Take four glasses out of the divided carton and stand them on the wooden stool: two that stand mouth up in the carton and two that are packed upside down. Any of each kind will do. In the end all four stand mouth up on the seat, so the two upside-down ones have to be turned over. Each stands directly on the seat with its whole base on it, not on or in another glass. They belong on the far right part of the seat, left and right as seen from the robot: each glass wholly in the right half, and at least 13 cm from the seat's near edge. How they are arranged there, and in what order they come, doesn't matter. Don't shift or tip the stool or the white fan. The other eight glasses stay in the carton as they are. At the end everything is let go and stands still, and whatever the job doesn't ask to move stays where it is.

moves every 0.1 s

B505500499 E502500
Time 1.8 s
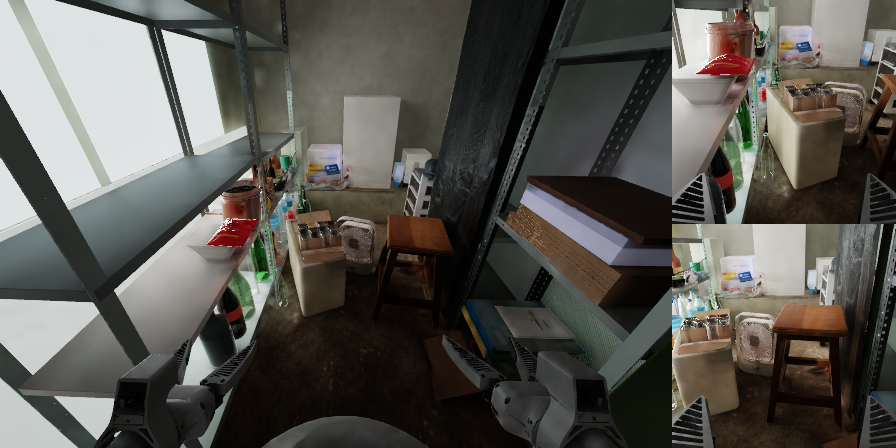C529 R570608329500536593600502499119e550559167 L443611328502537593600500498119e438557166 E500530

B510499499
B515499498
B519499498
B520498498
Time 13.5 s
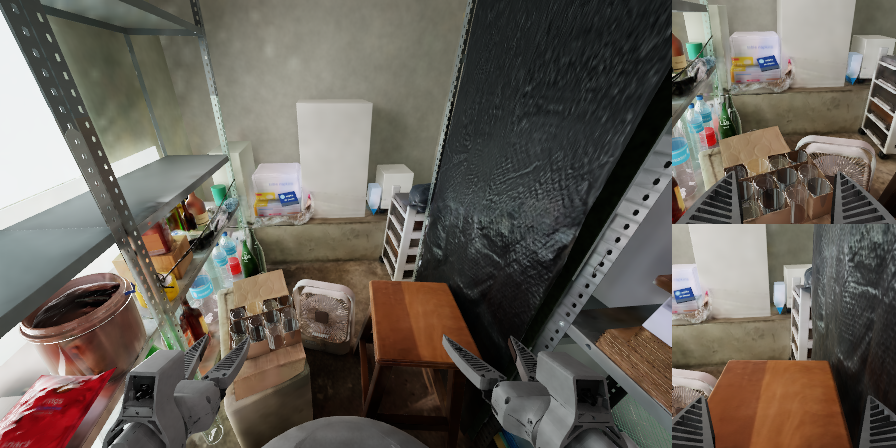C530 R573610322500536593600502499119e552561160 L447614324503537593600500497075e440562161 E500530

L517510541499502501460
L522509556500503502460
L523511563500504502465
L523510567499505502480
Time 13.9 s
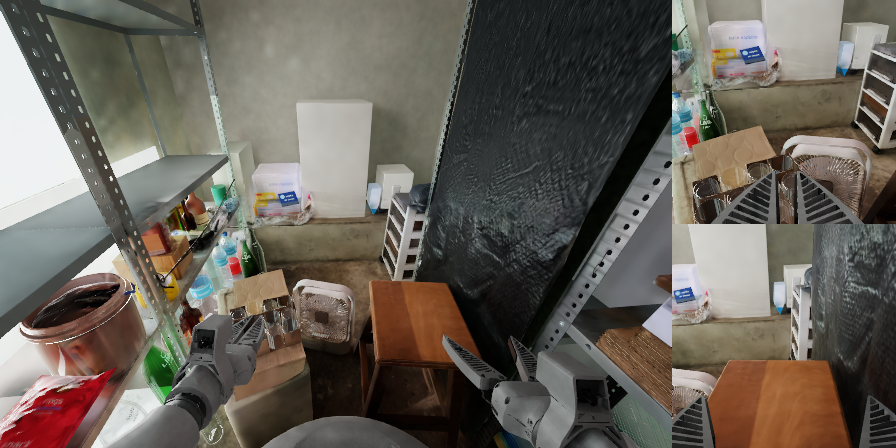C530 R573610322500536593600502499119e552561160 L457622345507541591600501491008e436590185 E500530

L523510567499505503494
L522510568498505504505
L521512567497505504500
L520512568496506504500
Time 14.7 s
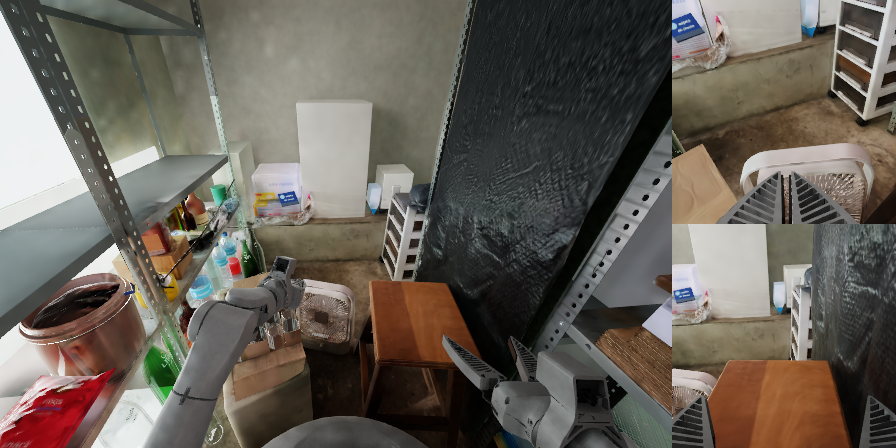C530 R573610322500536593600502499119e552561160 L476641394519559579595510470004e432603253 E500530

L509524563484515511500
L490520547481516514500
L478519531478517516500
L461513510477517518500
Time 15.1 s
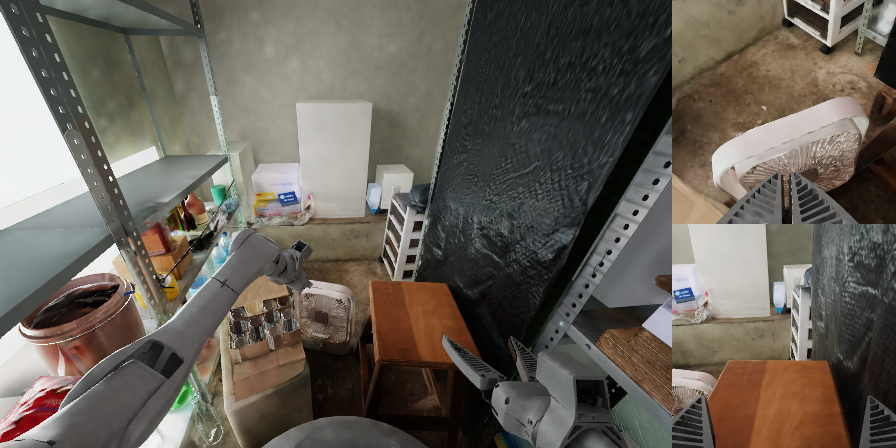C530 R573610322500536593600502499119e552561160 L478656404523584549580513441004e425579290 E500530

L452506495477516517500
L445500480478514517500
L447496471479514516500
L454495470482513513500
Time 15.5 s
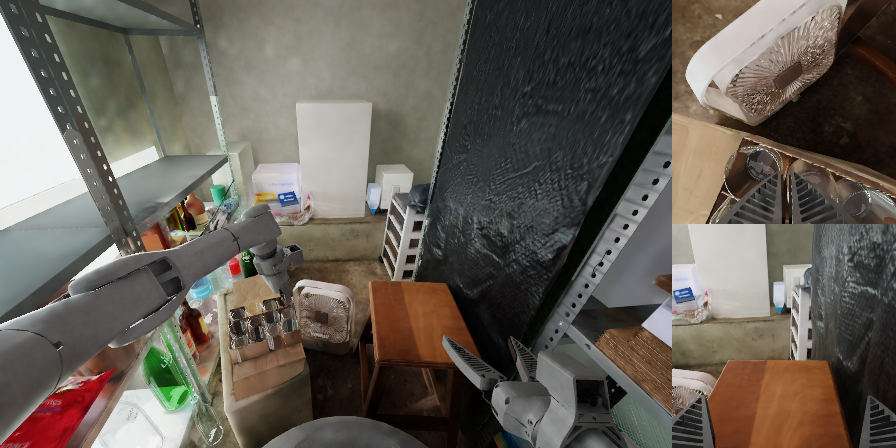C530 R573610322500536593600502499119e552561160 L459663390508599513561505421004e427553308 E500530

L462494473486511510500
L476495481491507506500
L486497488495504504500
L493498495498502502500e501489503
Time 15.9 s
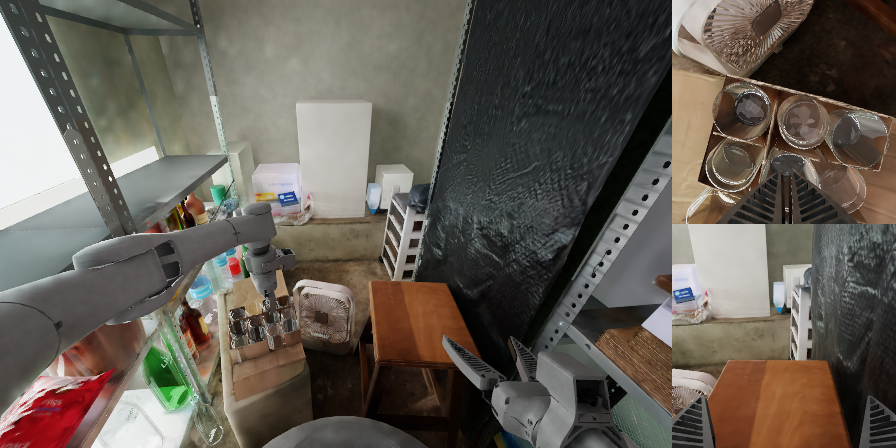C530 R573610322500536593600502499119e552561160 L450663382500600499554499416004e430546311 E500530

L498499499e500491502
L499495506
L501498503
hold
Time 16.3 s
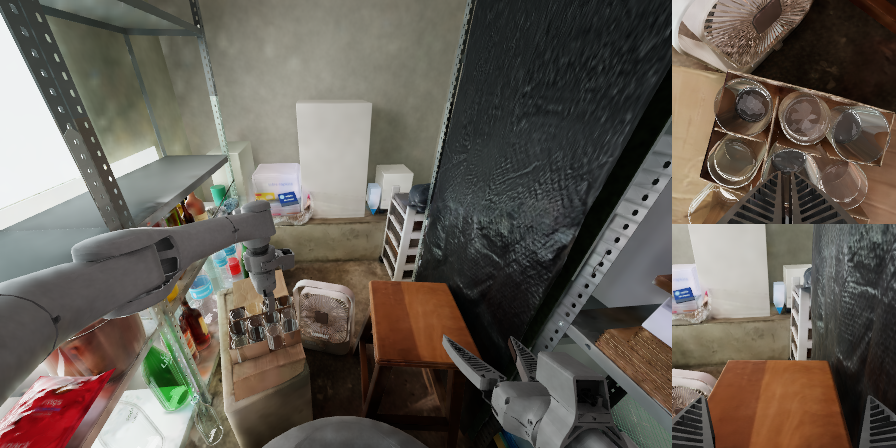C530 R573610322500536593600502499119e552561160 L450662382500600500554500416004e430544311 E500530

hold
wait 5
L499502499
L499506498
L500512497
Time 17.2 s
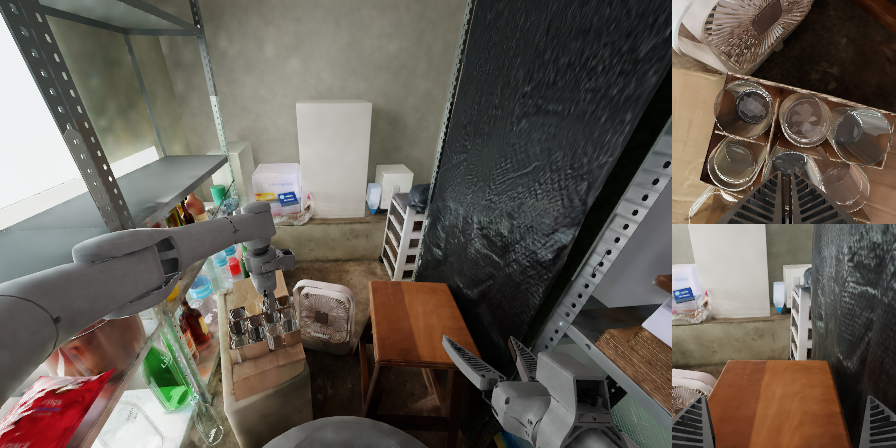C530 R573610322500536593600502499119e552561160 L450663383500600500553500415004e431545311 E500530

L500517496
L501517496
L501517496e506501501
L501513497e505498502
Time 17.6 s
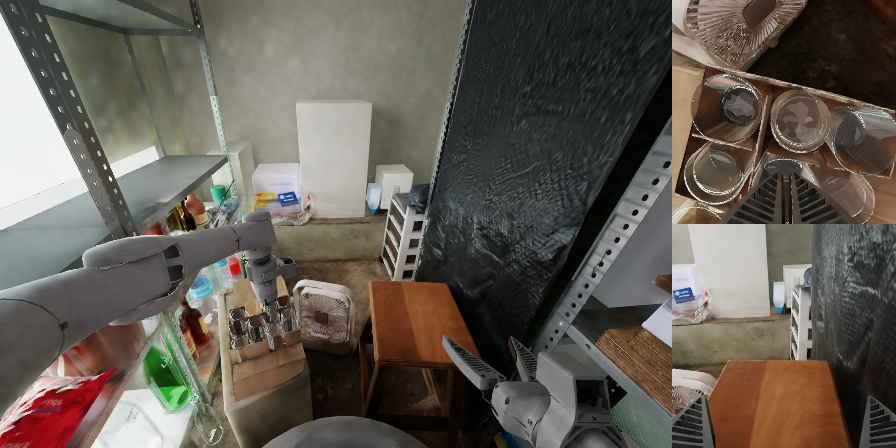C530 R573610322500536593600502499119e552561160 L450670381500600499553499415004e433547312 E500530

L499505503
Re506499499 L500501502
Re506499499 L500501500
L500502499500500500540
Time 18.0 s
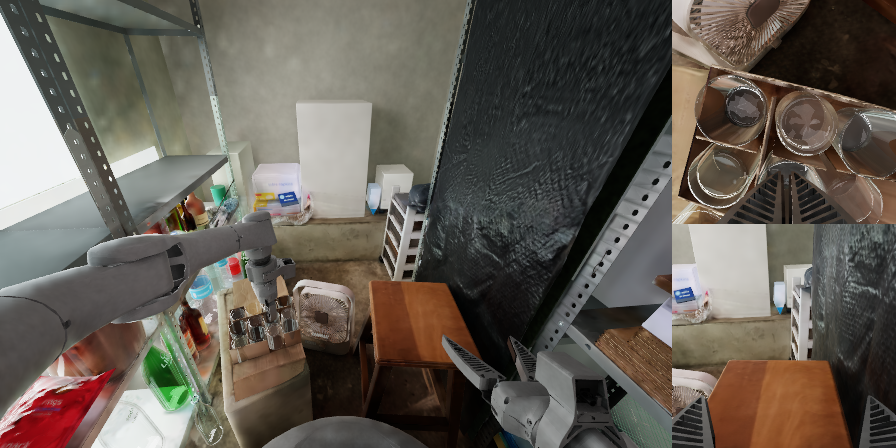C530 R572610322500536593600502499119e553561160 L450670382500600500553500415010e434546312 E500530

L500502499500500500540
L500502498500500500528
L501502498500500500528
R498500501500499500460 L500495498500500500528
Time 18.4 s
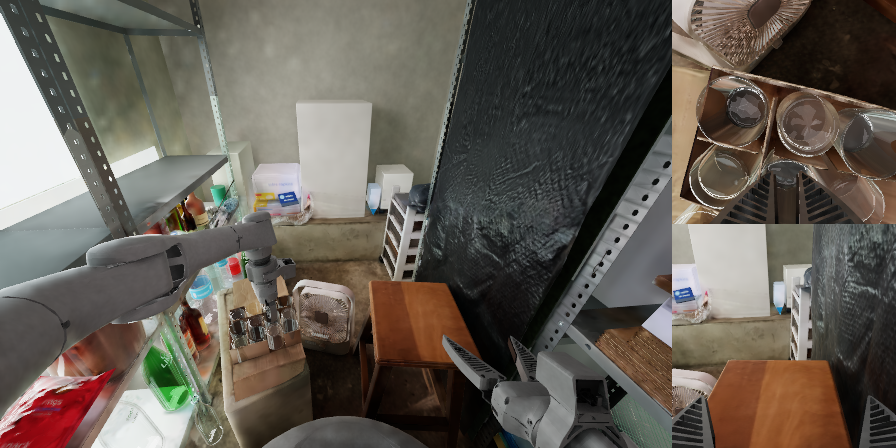C530 R573610322500536593600502499109e554561160 L450670382500600500553500415016e433546312 E500530

R496500503500499500460 L500489498500500500528
R489502507500497501473 L499477499500499500528e491482501
R484503510500496501500 L498468500500499500528e490475502
R477504514500493502500 L496457506501499500528
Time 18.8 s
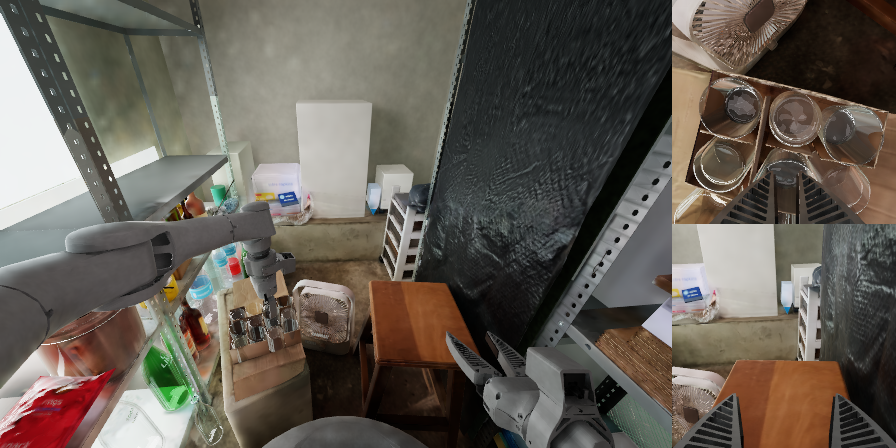C530 R569611324497536593600503502073e555564161 L451664380500600499553499415016e430541312 E500530

R473504518500492502500 L497455505501499500528
R469504522501491502500 L498456503501500500528
R464504524501490502500 L498456502500500501528
R463505525501489502500 L504451501500504501528e498463500
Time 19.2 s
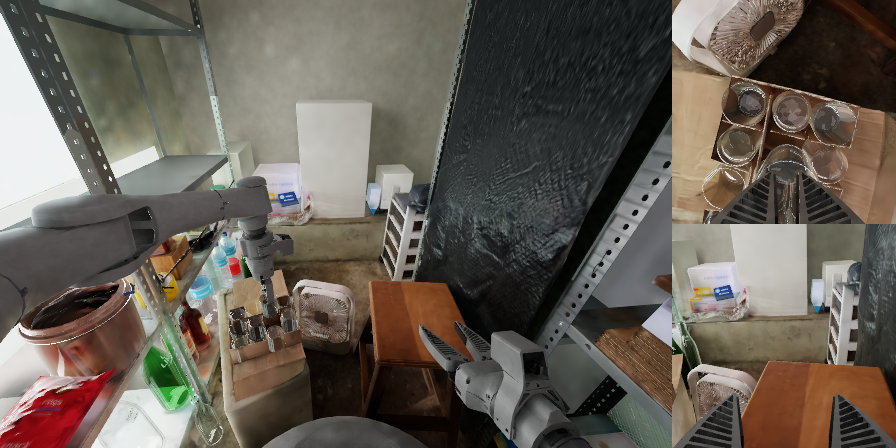C530 R556614333483536592599506516073e561578169 L451646380500600498552499414016e426530312 E500530

R463504525501489502500 L512444501500508501528
R463504525500489502500 L533453500500520501528
R462504525500489502500 L551470495499530501528
R463503526501489502500 L561482490498535501528
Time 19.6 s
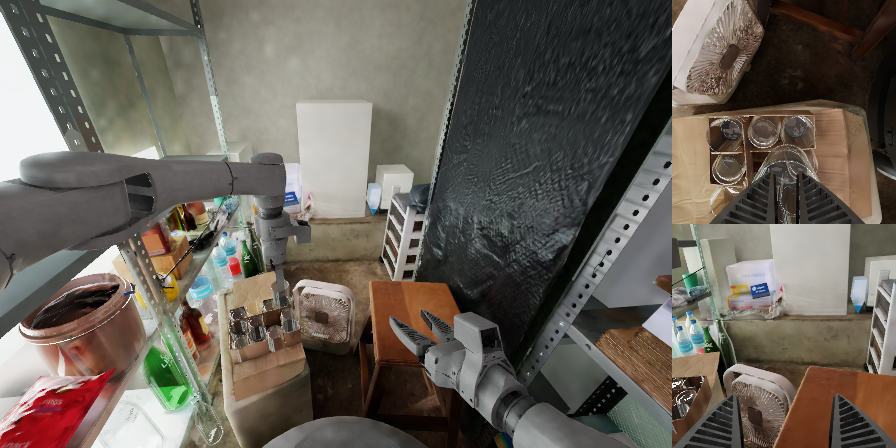C530 R542617342469535588595509530073e566591182 L465632377498600496524497403016e432518313 E500530

R463504526501489503500 L561484490498536502528e537476505
R464504525501489503500 L560485489497536502528e542477504
R464504525501489502500e513523541 L562481493498536501528
R467503523501490501500 L561484491498535502528
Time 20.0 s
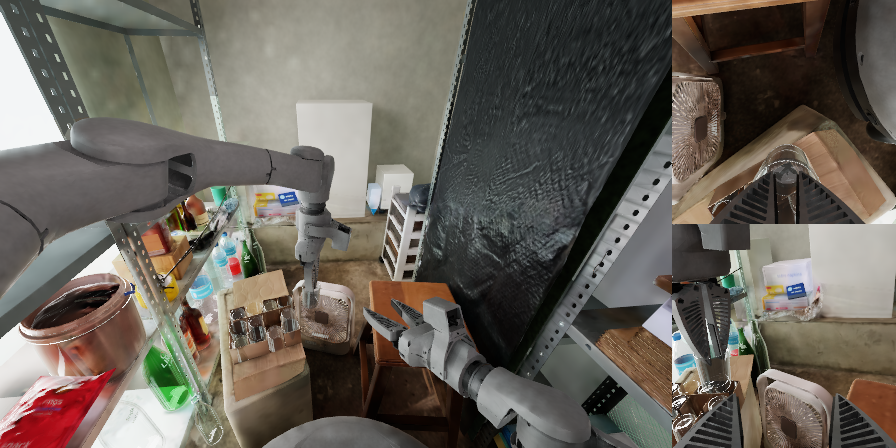C530 R527620351455533583589512544073e570600197 L488627372493599493474491404016e448511314 E500530

R471503521501491501500 L561485489498535502528
R477502517500493501500 L555484491498532501528
R482501514500495501500 L549486492499528501528
R487500509500496501500 L534489496500519501528
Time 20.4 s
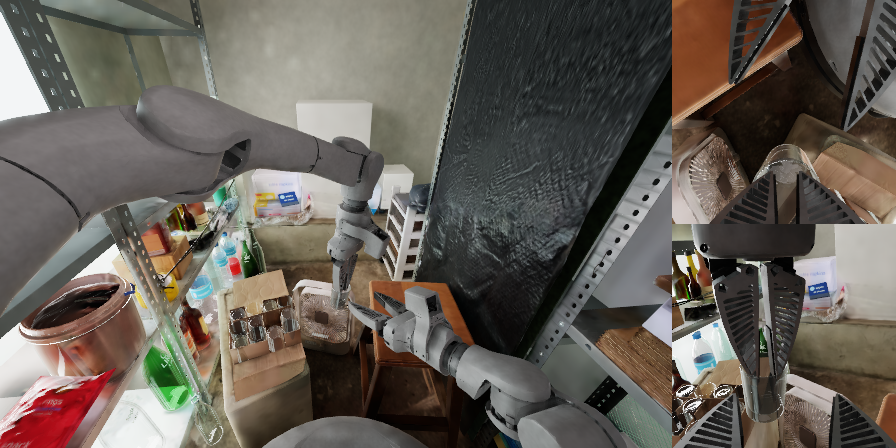C530 R519621357447532579585514551073e571605207 L508623367488599494438488422016e467506311 E500530

R491500505 L522493497500512501528e531496490
R494500502 L510495500500506501528e517497494
R497500500 L506495502501503500528
L501499501500500500528
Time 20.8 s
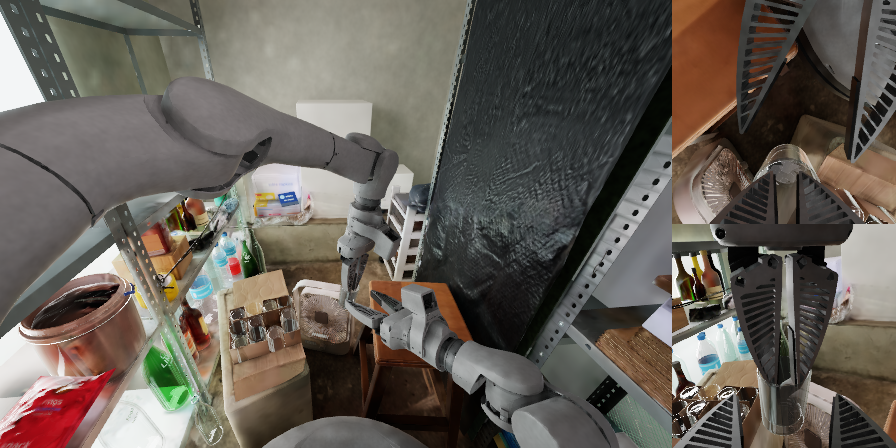C530 R518621358446532578584514552073e572606209 L512622366487599494432487427016e474505309 E500530

L499500501500500500528
L499500501500500500528
L500500500500500500528
L500500500500500500528
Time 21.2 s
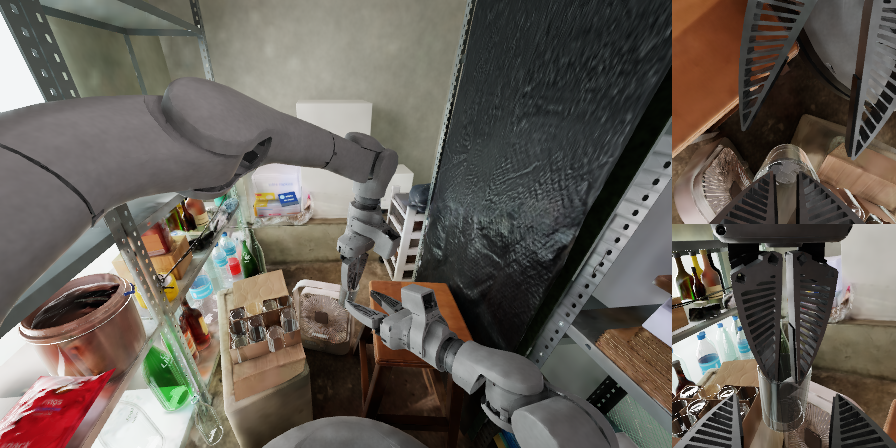C530 R518621358446532578584514552073e571606209 L512622367487599494433487427016e474505309 E500530

L499500500500500500528
L499500500500500500528
L500500500500500500528
R497501503 L500500500500500500528
R494502507 L500500500500500500528
